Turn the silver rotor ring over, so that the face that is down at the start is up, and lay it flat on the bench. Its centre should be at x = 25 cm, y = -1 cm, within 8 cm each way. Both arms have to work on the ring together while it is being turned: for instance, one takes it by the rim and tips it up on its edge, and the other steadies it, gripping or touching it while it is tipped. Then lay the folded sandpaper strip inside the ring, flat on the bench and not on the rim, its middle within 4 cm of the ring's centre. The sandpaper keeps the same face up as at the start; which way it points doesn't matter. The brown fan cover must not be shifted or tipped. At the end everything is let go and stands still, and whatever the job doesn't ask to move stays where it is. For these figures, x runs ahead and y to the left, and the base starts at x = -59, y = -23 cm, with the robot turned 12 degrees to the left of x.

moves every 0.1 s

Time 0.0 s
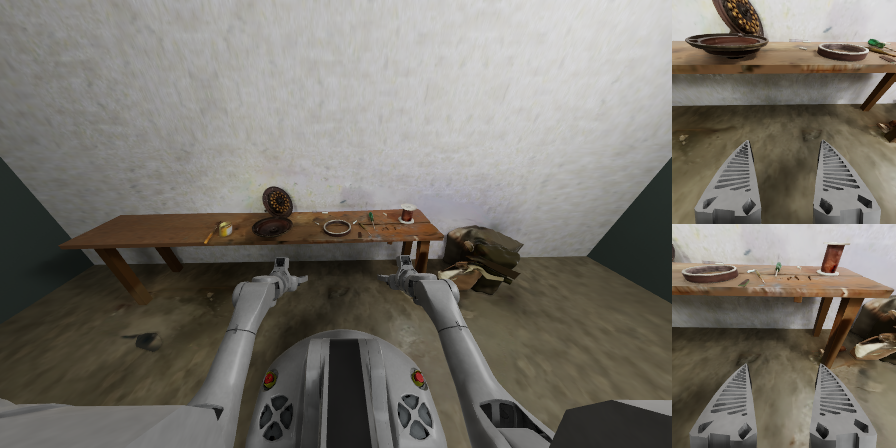C531 R567664413505563577600497496119e553605263 L449669410506567574600497495119e436605263 E500530

R494484500503499500460 L505484500503501500460 B500500501 E500499
R489470500506497501460 L509469500506502500460
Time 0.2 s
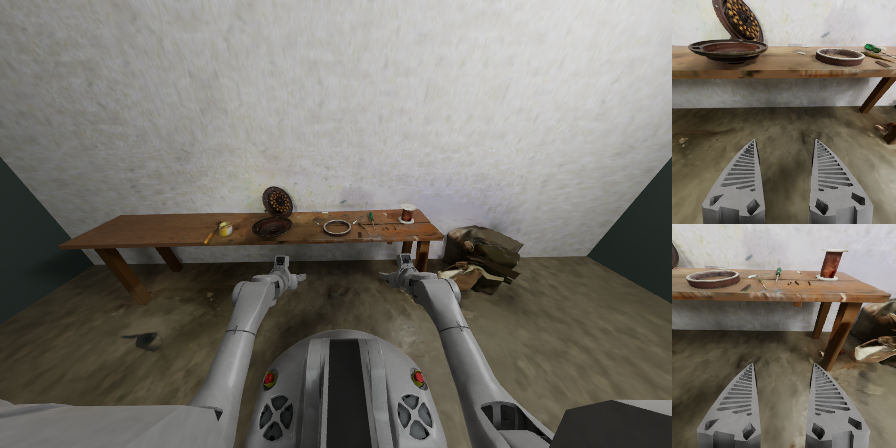C531 R566659413504561579600497497087e553605262 L451664410506565576600497494087e436605262 E500530

R483459498508496502460 L514458499508503500460
R480453497509496502471 L516452498509504500472
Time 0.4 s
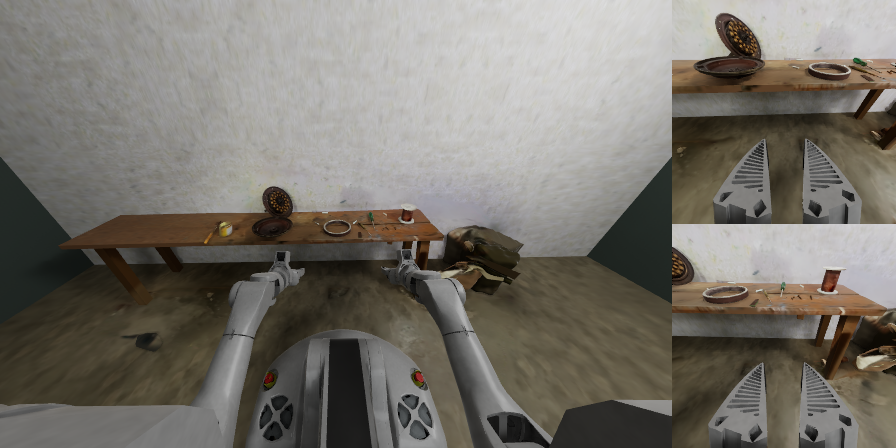C531 R563650413502555583600498499057e553606259 L454654411508560580600498491057e436605260 E500530

R477450497509495502480 L516449499509504500482
R478450497509495502500 L515449498509504500500
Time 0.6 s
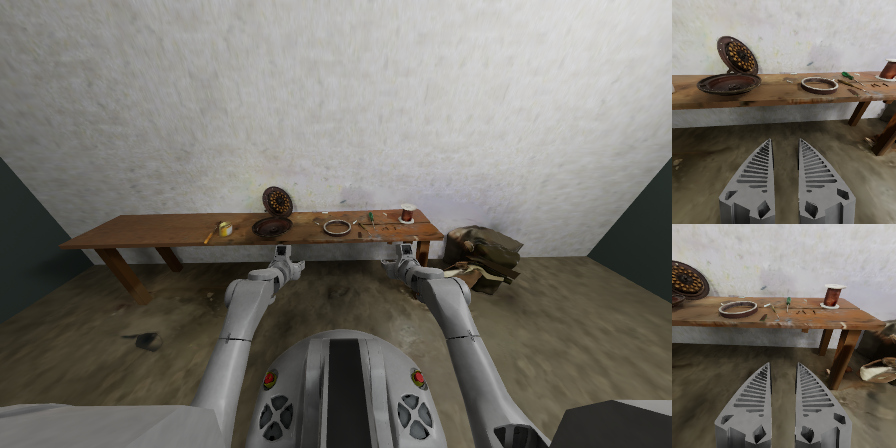C531 R559639413499549587600499502045e553606256 L457643411511554583599498488045e436606257 E500530

R481455497508496501500 L514454498509503500500
R482461497507496501500 L512460498508503500500
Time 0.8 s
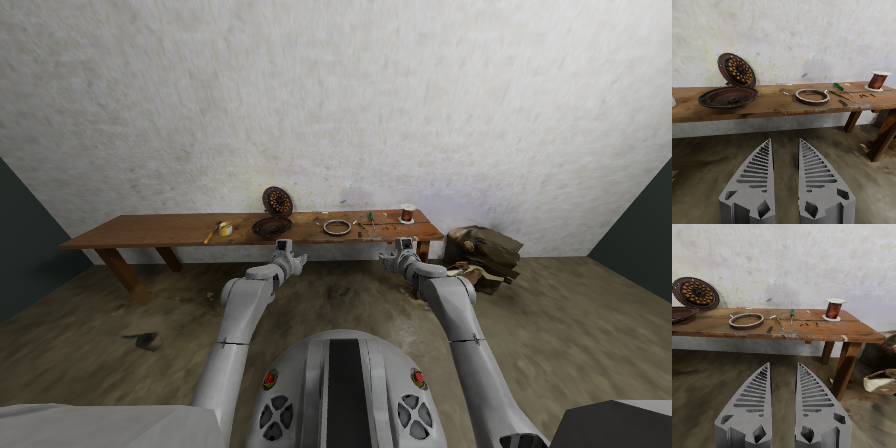C531 R555629413496544590600500505045e553606254 L460635411513549586599499486046e436606256 E500530

R486472497505497501500 L508470500506502501500
R489480497504497501500 L506477500504502501500
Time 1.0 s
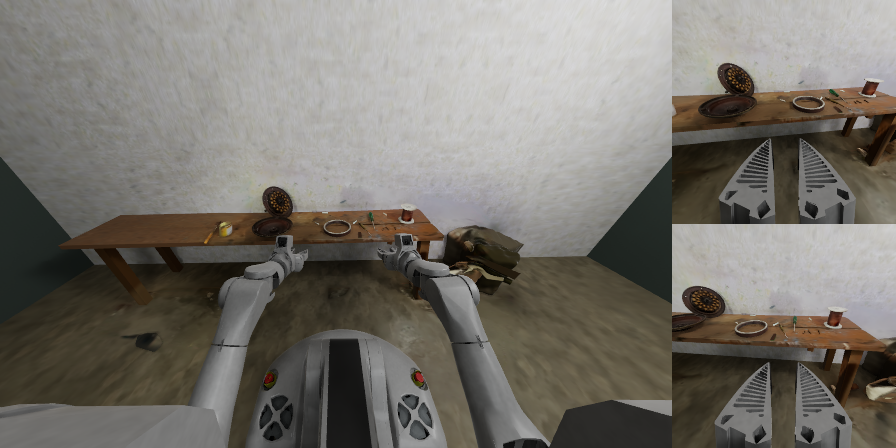C531 R553624413494541591600500506045e553606253 L462629411514546588599500484046e435606255 E500530

R493490498 L503488500
R496497499 L501497499
